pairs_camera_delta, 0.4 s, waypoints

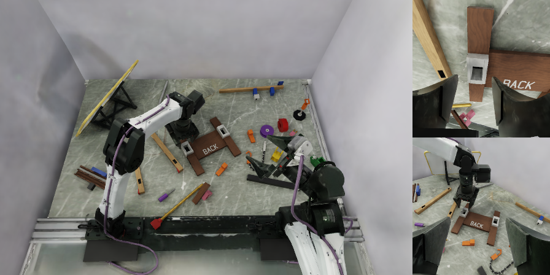R 159 30 725, -70 -66 27, 71 -66 26, 87. L -88 19 1032, -13 39 91, 85 -43 31, 53. Camera 963, 1 -51 -86

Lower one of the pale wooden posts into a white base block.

R: position x=+0 y=+0 z=+0 | L: position x=-89 y=-7 z=-14 rotation rx=-18.3 ry=+9.4 rz=-12.3 grip=-13
